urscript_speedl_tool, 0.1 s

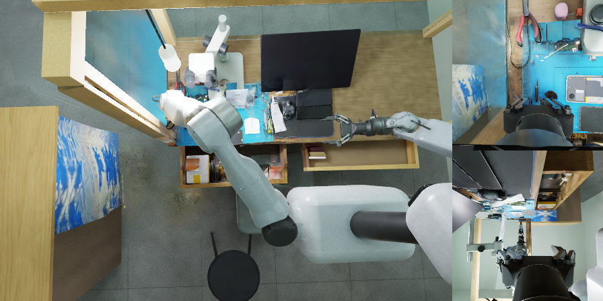R 392 980 177, -98 17 -4, 4 0 -100, 89. L -202 1116 243, -7 100 1, 100 7 4, 18. Camera 1164, 0 100 10, 100 0 0

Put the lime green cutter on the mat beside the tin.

speedl(in_tool([0.000, 0.000, 0.000, 0.00, 0.00, 0.00]), a=5) # right
rq_move(1) # right
speedl(in_tool([-0.001, 0.005, 0.000, 0.00, 0.00, 0.00]), a=5) # left
rq_move(204) # left
